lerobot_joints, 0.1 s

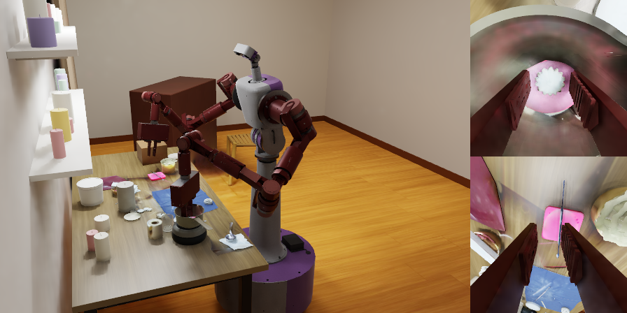R joints 155 -64 -107 -95 51 123 103, 536 -297 124, 18 17 -97, -94 -26 -22, 21. L joints 20 55 -39 -97 -65 111 -9, 518 393 97, -1 0 -100, -64 -76 0, 37. Base. Head 0 57. Camera 848 1821 873, -33 -88 -34, -94 35 0
{"right_j1.pos": 155.1, "right_j2.pos": -63.8, "right_j3.pos": -107.2, "right_j4.pos": -94.6, "right_j5.pos": 50.6, "right_j6.pos": 123.1, "right_j7.pos": 103.1, "right_grip.pos": 23, "left_j1.pos": 20.2, "left_j2.pos": 55.3, "left_j3.pos": -39.0, "left_j4.pos": -96.9, "left_j5.pos": -65.5, "left_j6.pos": 111.0, "left_j7.pos": -8.6, "left_grip.pos": 41, "forward.pos": 0.0, "left.pos": 0.0, "turn_left.pos": 0.0, "pan.pos": 0.0, "tilt.pos": 57.3}

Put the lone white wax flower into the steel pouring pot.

{"right_j1.pos": 155.1, "right_j2.pos": -63.8, "right_j3.pos": -107.2, "right_j4.pos": -94.6, "right_j5.pos": 50.6, "right_j6.pos": 123.1, "right_j7.pos": 103.1, "right_grip.pos": 23, "left_j1.pos": 20.2, "left_j2.pos": 55.3, "left_j3.pos": -39.0, "left_j4.pos": -96.9, "left_j5.pos": -65.5, "left_j6.pos": 111.0, "left_j7.pos": -8.6, "left_grip.pos": 45, "forward.pos": 0.0, "left.pos": 0.0, "turn_left.pos": 0.0, "pan.pos": 0.0, "tilt.pos": 57.2}
